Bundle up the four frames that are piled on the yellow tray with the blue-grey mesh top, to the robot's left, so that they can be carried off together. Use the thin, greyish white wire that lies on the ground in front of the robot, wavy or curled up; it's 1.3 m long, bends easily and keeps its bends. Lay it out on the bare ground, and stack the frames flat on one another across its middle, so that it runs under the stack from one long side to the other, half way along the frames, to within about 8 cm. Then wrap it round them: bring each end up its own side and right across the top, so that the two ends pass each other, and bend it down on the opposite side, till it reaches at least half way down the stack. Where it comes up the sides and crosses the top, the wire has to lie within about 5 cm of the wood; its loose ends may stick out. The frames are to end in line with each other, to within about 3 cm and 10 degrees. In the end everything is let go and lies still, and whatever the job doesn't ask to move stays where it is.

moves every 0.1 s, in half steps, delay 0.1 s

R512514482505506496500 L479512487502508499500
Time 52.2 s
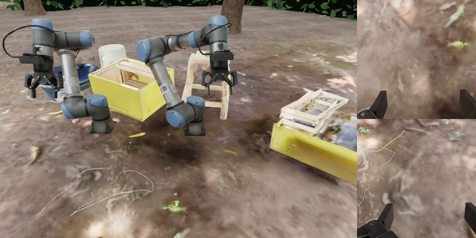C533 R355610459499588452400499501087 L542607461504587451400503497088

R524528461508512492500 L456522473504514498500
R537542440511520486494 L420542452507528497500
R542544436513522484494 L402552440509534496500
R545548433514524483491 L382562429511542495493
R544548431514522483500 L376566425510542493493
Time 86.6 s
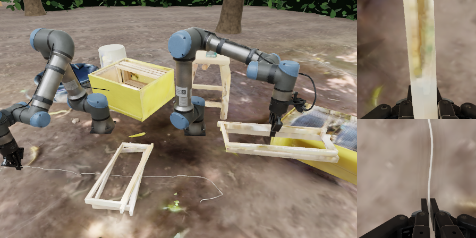C533 R297703452500600500505500600006 L601651454499600494481494402023

L353516433500544496490
L351516438500544496490
L348518446499544498490
L345518450499544498490
L342518458499544498490
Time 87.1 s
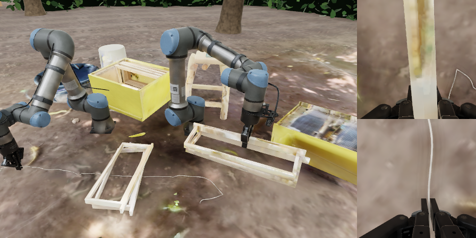C533 R297703452500600500505500600006 L567655440500600494449495414023

L344518463498544496490
L342520473498544496490
L341518475498544496490
L339518485499544498490
L338518490499544498490
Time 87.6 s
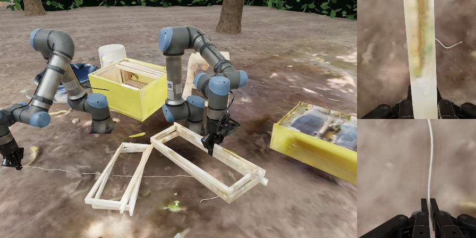C533 R297703452500600500505500600006 L531659432500600493422496437023

L339520500499544498490
L339520505500544496490
L341520515500542496490
L339520520501544497490
L343520529499542498490
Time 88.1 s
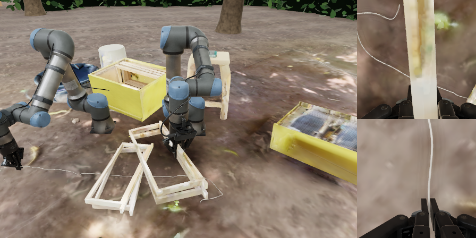C533 R297703452500600500505500600006 L494664433500600493405498468023

L343524536499542498490
L348530542499540498490
L353538549499540498490
L387552541499532498490
L412568534499524498490
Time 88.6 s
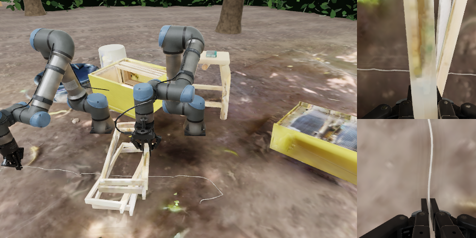C533 R297703452500600500505500600006 L460670442499600493400499499023

L453582516499514498490
L468590512500510500490
L489580505
L495568504
L498536501
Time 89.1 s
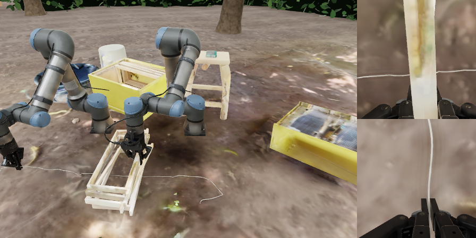C533 R297703452500600500505500600006 L450688445499600493400500509023

L498518501
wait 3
L498502501
hold
L500506500
L501506502
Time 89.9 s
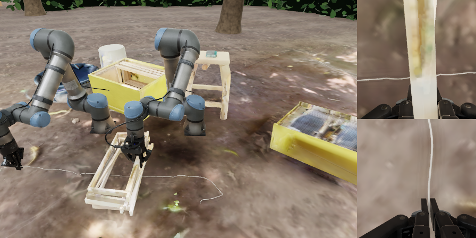C533 R297703452500600500505500600006 L450692445499600493400499509023

L501506502
L501504502
L500506500
L500506500
L500506500
